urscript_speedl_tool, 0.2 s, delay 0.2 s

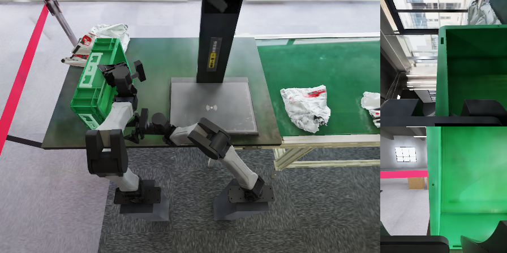R -291 843 413, -100 0 3, 3 0 100, 62. L -367 620 600, -57 4 82, 0 100 -5, 15. Camera 914, 1 88 47, 100 -1 0

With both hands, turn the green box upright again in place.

speedl(in_tool([0.001, -0.002, 0.000, 0.00, 0.00, 0.00]), a=5) # right
rq_move(37) # right
speedl(in_tool([0.002, 0.000, -0.002, 0.00, 0.00, 0.00]), a=5) # left
rq_move(255) # left
